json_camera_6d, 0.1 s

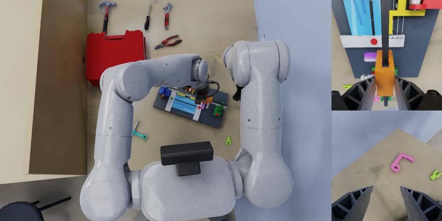R 374 -42 962, 40 63 67, -71 67 -21, 38. L 195 -59 1000, 36 39 85, 33 -90 27, 22. Camera 1057, 0 -30 -95
{"right": {"position": [0.374, -0.042, 0.962], "rotation": [0.581, 0.386, -0.717, -0.707, 0.675, -0.210], "gripper": 0.038}, "left": {"position": [0.195, -0.059, 1.000], "rotation": [-0.872, -0.183, 0.455, 0.332, -0.903, 0.274], "gripper": 0.022}}

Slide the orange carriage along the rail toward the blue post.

{"right": {"position": [0.380, -0.027, 0.973], "rotation": [0.622, 0.285, -0.730, -0.604, 0.768, -0.214], "gripper": 0.039}, "left": {"position": [0.172, -0.067, 1.003], "rotation": [-0.875, -0.183, 0.449, 0.329, -0.903, 0.275], "gripper": 0.000}}
